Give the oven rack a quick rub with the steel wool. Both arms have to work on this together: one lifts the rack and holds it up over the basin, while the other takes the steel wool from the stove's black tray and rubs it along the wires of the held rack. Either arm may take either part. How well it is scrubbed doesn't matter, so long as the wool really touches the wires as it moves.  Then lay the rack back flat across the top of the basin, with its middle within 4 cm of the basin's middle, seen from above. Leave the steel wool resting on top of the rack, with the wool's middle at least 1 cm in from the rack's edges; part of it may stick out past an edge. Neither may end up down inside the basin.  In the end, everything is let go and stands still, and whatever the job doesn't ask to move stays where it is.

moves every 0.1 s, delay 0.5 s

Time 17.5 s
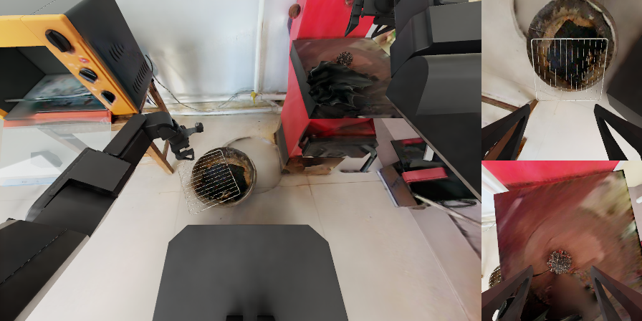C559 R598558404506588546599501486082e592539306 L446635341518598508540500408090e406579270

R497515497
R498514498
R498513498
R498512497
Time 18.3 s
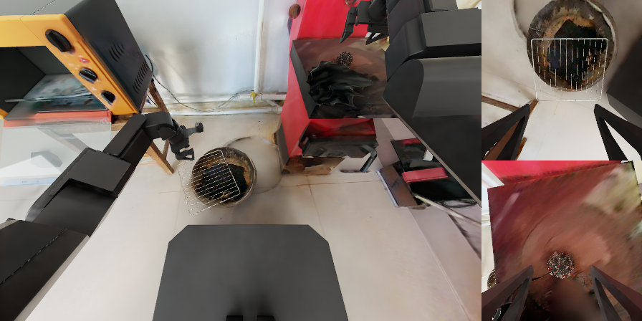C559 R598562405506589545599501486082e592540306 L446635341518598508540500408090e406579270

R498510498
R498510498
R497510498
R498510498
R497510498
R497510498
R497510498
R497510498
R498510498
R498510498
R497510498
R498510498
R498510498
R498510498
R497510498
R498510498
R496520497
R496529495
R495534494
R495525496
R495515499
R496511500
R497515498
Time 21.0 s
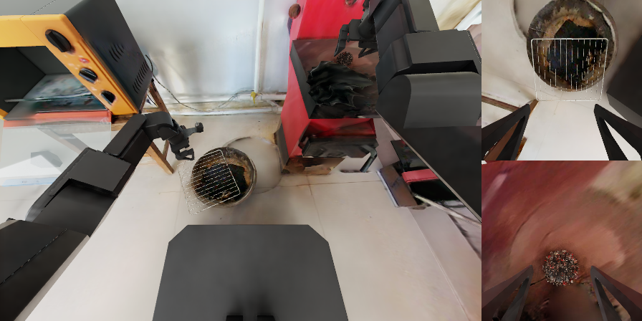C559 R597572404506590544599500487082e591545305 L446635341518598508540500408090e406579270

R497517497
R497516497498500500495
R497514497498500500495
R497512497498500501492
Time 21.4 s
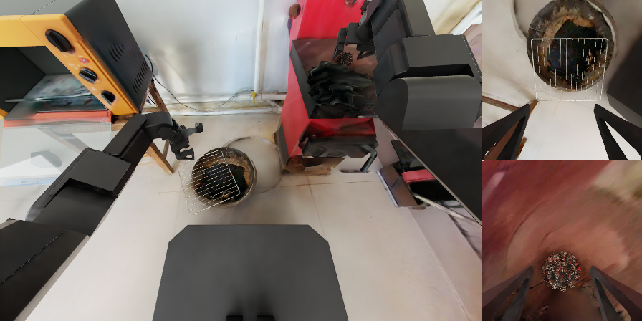C559 R597574404506589545599500487082e591546304 L446635341518598508540500408090e406579270

R497511497498500501492
R498511497498500501492
R498511497498500500492
R498510497498500500492
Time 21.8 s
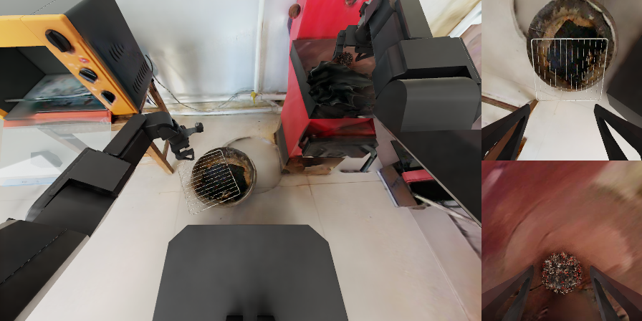C559 R597575404506589545599500487076e591547304 L446635341518598508540500408090e406579270

R497510497498500501492
R498510497499500501492
R498510497499500501492
R498510497498500500492
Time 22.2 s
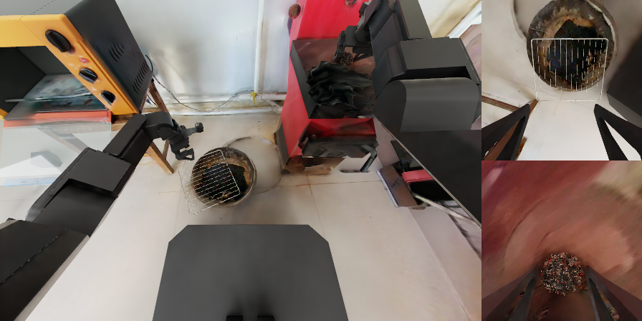C559 R597575404506589545599500487065e591547304 L446635341518598508540500408090e406579270

R498508498499500500492
R498507498499500501492
R498507498499500501492
R498507498499500500492
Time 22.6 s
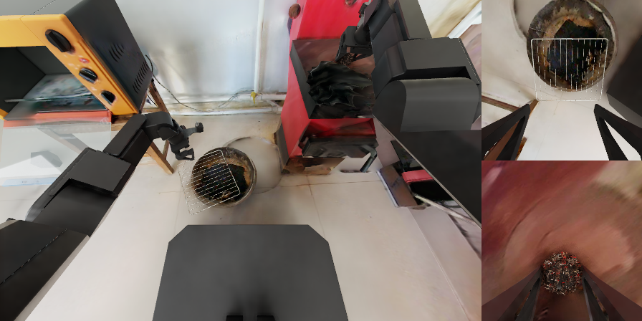C559 R597576404506589545599500487051e591547304 L446635341518598508540500408090e406579270

R498507498499500500492
R498507498499500501492
R498507498499500501495
R498507498499500500495
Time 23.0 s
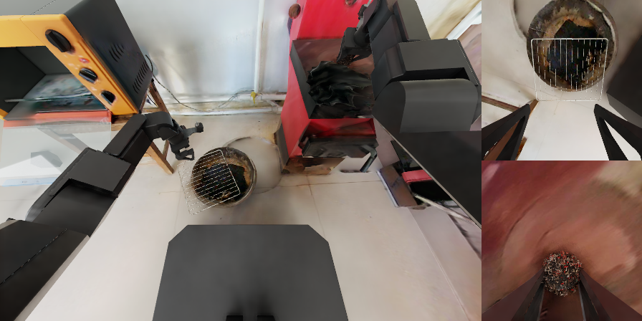C559 R597576404506589544599500487039e591547304 L446635341518598508540500408090e406579270

R498507498499500500506
R498507498
R497507498
R498507498
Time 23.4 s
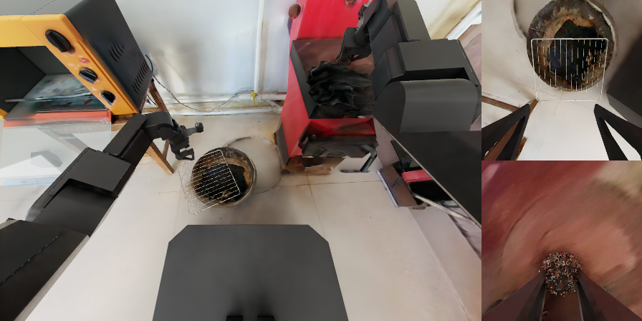C559 R597576403506589544599500486038e591547304 L446635341518598508540500408090e406579270

R497506499
R498506499
R497506499
R498505499
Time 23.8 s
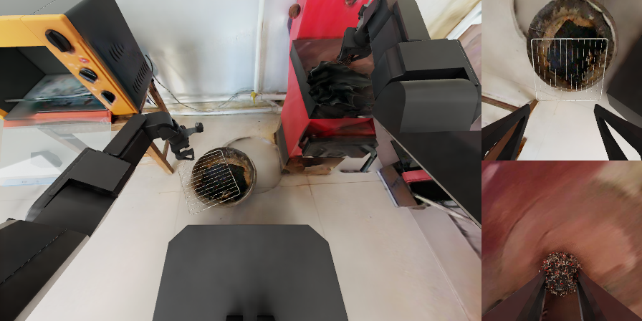C559 R597577403506589544599500486038e591547304 L446635341518598508540500408090e406579270

R498505499
R498505499
R498505499
R498505499
R498505499
R498504499
R498503499
R499503499
R499488499499499500500 L499504500
R498473499499497500500 L499508501
R500459502501496500500 L498512500
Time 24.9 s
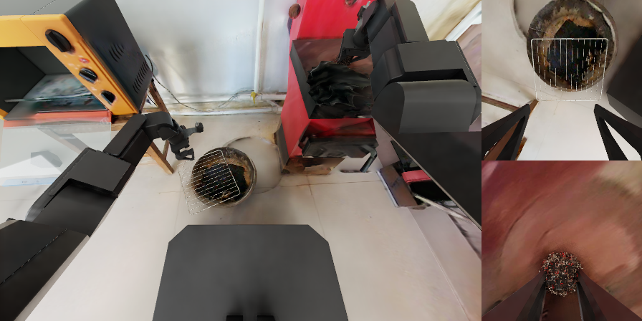C559 R597577403506590544599500486038e591548304 L446635341518598508540500408090e406579270

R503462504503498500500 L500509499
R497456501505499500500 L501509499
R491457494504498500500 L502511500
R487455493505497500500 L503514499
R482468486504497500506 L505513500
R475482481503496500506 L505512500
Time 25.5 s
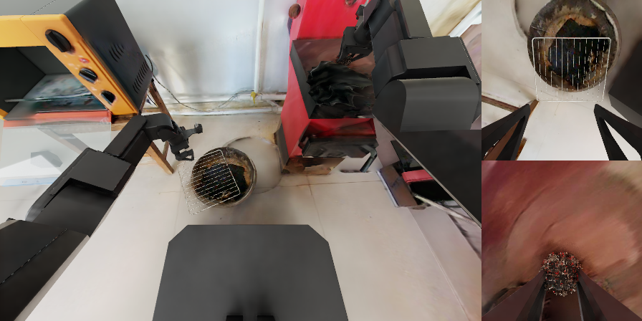C559 R595572402504591540600500491038e591546305 L445638342518598509541500409090e406579270

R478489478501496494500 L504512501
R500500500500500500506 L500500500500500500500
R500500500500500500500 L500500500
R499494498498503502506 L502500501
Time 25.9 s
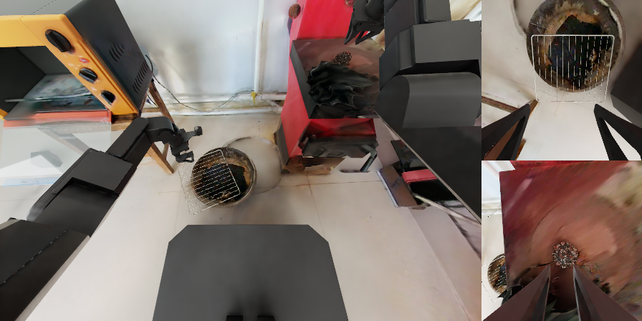C559 R588557398498590543600505494032e594544304 L445642342518598509541501409090e407579270

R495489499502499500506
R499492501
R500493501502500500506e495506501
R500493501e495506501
